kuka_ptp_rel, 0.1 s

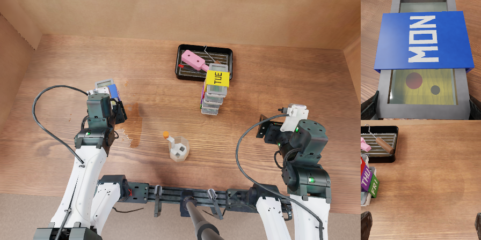R joints -2 36 43 -41 2 0, 239 -265 248, 83 -8 -55, -9 -100 1, 91. L joints 4 54 36 -27 -12 -11, 283 306 166, 67 26 -69, 35 -94 -1, 70. Camera -19 39 858, 37 1 -93, 6 -100 1

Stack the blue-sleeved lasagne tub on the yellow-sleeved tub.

R: PTP_REL {A1 -8.75, A2 -0.80, A3 -0.90, A4 -0.93, A5 -6.70, A6 -5.07}
R: GRIP(91.6)
L: PTP_REL {A1 -1.45, A2 0.33, A3 3.26, A4 -3.54, A5 -0.39, A6 -0.56}
L: GRIP(29.2)
